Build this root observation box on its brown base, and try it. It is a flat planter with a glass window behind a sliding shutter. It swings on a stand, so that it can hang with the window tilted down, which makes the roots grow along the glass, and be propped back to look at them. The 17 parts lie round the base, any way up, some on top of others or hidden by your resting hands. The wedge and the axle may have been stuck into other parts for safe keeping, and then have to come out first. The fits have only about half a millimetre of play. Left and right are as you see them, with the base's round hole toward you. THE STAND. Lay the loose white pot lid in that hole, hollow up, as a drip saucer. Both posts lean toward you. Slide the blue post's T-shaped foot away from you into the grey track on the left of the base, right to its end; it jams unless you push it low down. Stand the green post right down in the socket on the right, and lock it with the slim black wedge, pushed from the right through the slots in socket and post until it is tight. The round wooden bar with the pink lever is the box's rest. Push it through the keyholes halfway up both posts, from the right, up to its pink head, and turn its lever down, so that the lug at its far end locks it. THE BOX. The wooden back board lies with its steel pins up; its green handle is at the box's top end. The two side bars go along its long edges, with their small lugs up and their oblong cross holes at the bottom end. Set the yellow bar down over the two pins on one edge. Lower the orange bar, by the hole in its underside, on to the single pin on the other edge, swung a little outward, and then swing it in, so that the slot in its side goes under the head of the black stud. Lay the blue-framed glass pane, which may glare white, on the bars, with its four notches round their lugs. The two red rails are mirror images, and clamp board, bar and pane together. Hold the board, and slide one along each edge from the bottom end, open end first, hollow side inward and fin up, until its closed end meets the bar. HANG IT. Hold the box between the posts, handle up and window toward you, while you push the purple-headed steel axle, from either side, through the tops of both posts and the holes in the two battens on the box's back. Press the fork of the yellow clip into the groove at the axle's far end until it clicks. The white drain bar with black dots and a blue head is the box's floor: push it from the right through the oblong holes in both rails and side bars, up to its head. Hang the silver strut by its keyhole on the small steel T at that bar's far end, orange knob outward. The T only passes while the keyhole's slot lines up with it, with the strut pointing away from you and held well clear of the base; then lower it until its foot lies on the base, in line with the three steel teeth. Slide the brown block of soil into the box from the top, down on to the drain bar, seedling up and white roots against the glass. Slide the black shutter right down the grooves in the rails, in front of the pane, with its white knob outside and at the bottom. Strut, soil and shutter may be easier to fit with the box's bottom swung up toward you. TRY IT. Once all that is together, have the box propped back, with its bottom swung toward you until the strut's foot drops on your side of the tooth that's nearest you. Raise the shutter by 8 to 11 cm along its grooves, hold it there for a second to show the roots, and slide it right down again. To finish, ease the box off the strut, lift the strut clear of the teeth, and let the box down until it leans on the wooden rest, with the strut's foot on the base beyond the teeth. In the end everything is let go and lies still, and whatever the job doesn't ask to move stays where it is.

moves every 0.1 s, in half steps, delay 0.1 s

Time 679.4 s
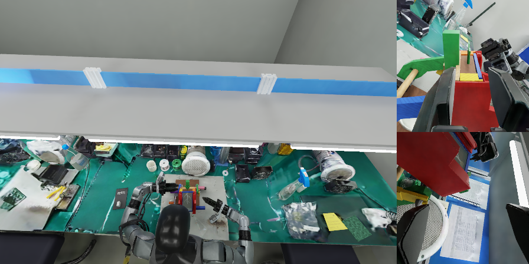C550 R512721319412501547485404475071e557721256 L477719332600498502500439421031e419720289

L488502501
L488502501
L490502501
L492502501
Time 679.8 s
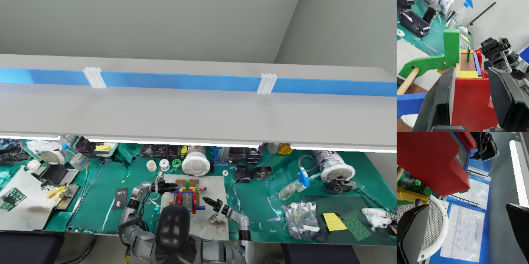C550 R512721319412501547485404475071e557721256 L476719332600498502501439420031e418720289

L494504501
L496504500
L496502500
hold
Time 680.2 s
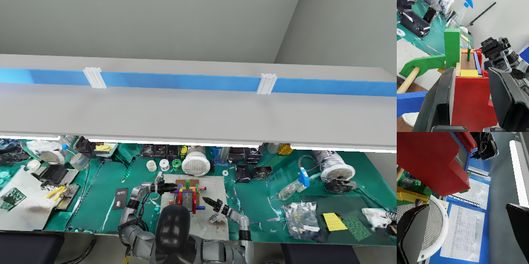C550 R512721319412501547485404475071e557721256 L475719332600498503501439421031e418720288

hold
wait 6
L456514502503484512507
L410530506506470524507
L382532504511460531500
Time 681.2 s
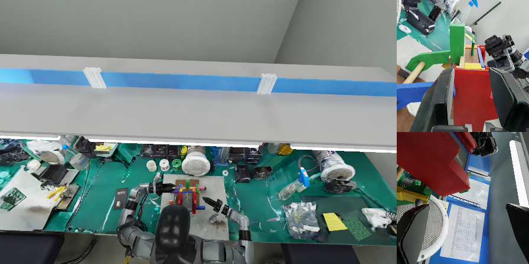C550 R512721319412501547485404475071e557721256 L470722332600504509509439421035e416719285

L382522504515462529500
L379520498517460531500
L377516495517460531500
L376514487519458530500
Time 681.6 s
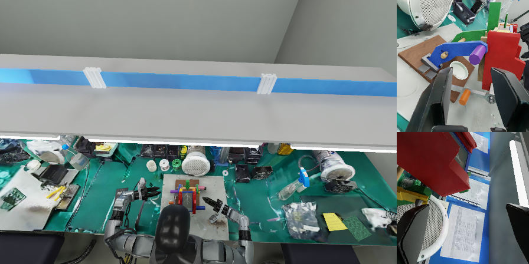C550 R512721319412501548485404475071e557721256 L448730330592522533540446425037e407714271

L376510485521456530500
L376514481521452532500
L374516479521448532500
L375526475519442532500
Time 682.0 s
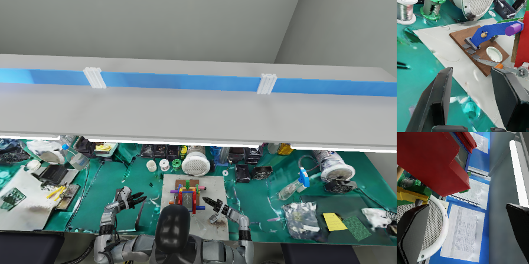C550 R512721319412501548485404475071e557721256 L426735325574535558567461437037e406711256

L377534473517440533500
L383546470513438531500
L387554472511438529500
L393566471506438528500
